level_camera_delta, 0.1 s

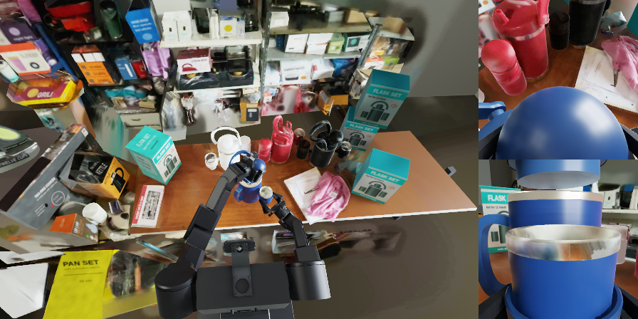R 106 1289 649, -66 -23 72, 74 1 68, 75. L 60 1107 721, 63 54 55, 66 0 -75, 80. Camera 1415, -2 82 57, 100 3 0

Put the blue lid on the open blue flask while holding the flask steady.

R500500500500500500480 L496514501500500502480
